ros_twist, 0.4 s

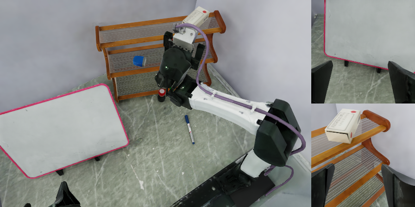R 469 -313 312, 50 -87 3, -87 -50 1, 76. L 264 271 277, 99 2 -15, 2 -100 6, 88. Camera 153 10 767, 36 -21 -91, -51 -86 0

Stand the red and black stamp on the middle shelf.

right_twist: {linear: {x: -0.054, y: 0.066, z: -0.202}, angular: {x: 0.02, y: 0.16, z: 1.13}}
right_gripper: {position: 0.076}
left_twist: {linear: {x: 0.000, y: 0.000, z: 0.000}, angular: {x: 0.00, y: 0.00, z: 0.00}}
left_gripper: {position: 0.088}
